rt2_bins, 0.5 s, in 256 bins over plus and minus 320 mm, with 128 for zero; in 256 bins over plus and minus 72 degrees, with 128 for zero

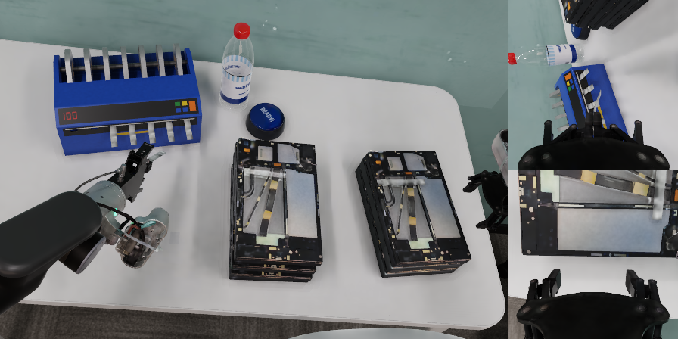R 419 -366 114, -1 21 -98, 100 5 0, 69. L 483 254 152, 77 -36 -54, -48 24 -84, 1. Camera -4 206 932, 52 -15 -84, -7 -99 13

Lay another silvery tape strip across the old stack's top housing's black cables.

0 128 128 128 128 128 128 0 131 90 144 130 131 63 255
